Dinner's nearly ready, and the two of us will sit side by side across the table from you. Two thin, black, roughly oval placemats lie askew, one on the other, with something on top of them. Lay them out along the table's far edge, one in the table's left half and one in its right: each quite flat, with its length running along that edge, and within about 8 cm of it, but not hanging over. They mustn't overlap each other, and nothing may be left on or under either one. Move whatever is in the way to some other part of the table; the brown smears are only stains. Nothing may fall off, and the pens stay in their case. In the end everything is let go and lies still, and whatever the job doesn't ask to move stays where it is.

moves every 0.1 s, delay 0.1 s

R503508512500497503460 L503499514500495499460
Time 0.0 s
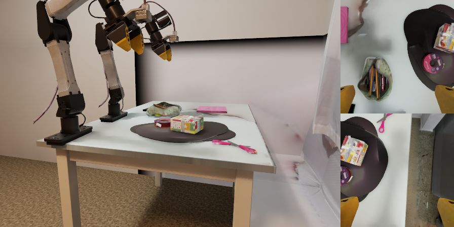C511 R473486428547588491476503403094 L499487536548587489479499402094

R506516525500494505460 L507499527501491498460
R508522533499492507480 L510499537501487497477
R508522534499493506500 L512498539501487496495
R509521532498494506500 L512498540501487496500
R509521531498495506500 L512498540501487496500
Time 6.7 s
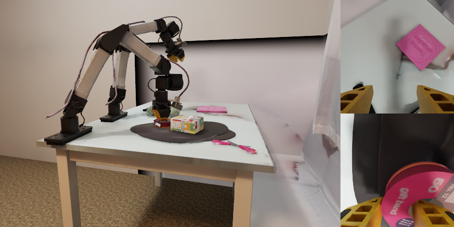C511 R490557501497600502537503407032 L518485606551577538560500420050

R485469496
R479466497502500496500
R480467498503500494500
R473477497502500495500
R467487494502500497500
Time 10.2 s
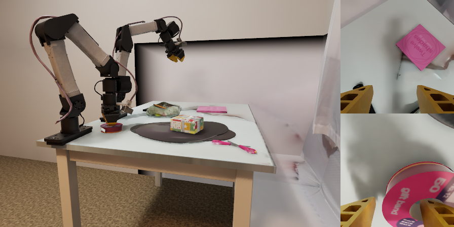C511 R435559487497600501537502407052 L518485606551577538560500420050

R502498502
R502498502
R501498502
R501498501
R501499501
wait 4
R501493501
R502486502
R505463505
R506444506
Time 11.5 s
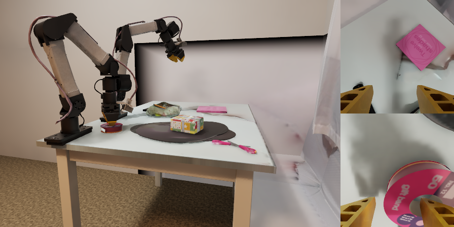C511 R435556487496600500538502407052 L518485606551577538560500420050

R519439500502502497500
R530444492503505496500
R536465481502506496500
R537482476501505496500
R535491473499504497500
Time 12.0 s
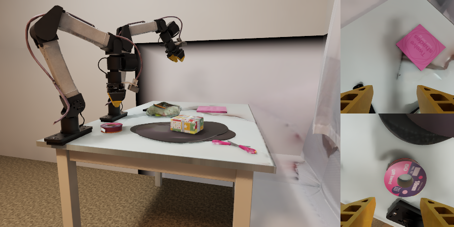C511 R444536484500600504530504405052 L518485606551577538560500420050

R524495480
R525497480497501499500
R529497476498503498500
R536496472498505497500
R527497479498502498500
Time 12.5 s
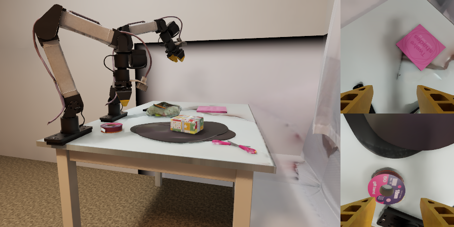C511 R455534475502600504523504403052 L518485606551577538560500420050

R528497479497502498484
R531497476498503498484
R538496471498505497493
R527498478498503498500
R527499479498503498500
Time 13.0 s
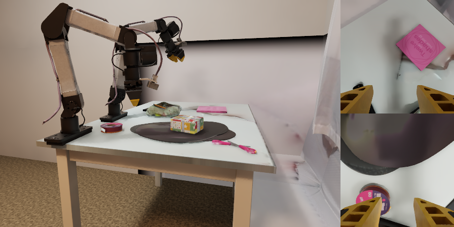C511 R466533467506600504516503401037 L518485606551577538560500420050

R531499477498504498500
R539498472498506497500
R528499479498504499500
R528500479498505499500
R532501478499506498500
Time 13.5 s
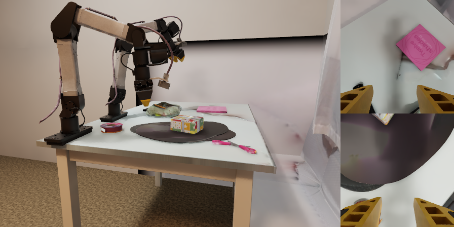C511 R478532460510599503509502400037 L518485606551577538560500420050

R539502473499507498500
R527502480499505499500
R528503482499505499500
R533503481499507498500
R541505476499509497500
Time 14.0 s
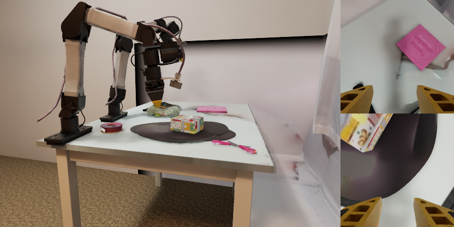C511 R490532453514599502502502400037 L518485606551577538560500420050

R528505481499508499500
R528506482499509499500
R533506481499510498500
R540508477499512497500
R528508481499510499500
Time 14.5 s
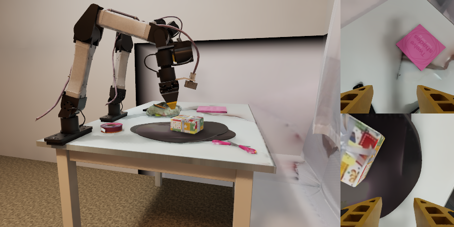C511 R504534447518598501494502400037 L518485606551577538560500420050

R529508482499511499500
R534508482499511498500
R540511479499513498500
R526512482499511500500
R527513482499511500500
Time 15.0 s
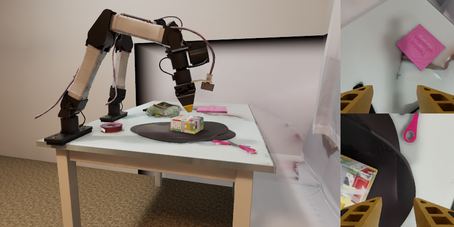C511 R519536443523597499484503401037 L518485606551577538560500420050

R532512482499512499500
R537513480499513498500
R524515482499511501500
R519514483499510501500
R518511484499510501500
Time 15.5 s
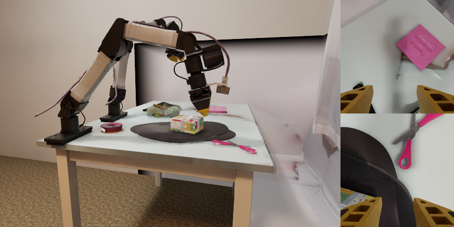C511 R532538440527596497475504403037 L518485606551577538560500420050

R519510484499509500500
R515512485499509501500
R511513485499508502500
R508513486499507502500
R507512486499506502500
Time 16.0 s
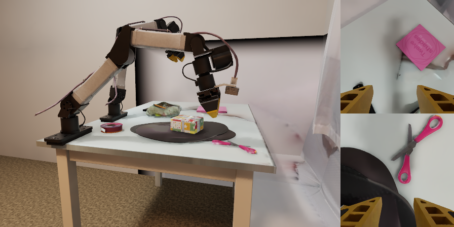C511 R539539438529596495469504405037 L518485606551577538560500420050

R506512487499506502500
R507512487499506502500
R506513487499506502500
R503513487499505502500
R500512488499505502500
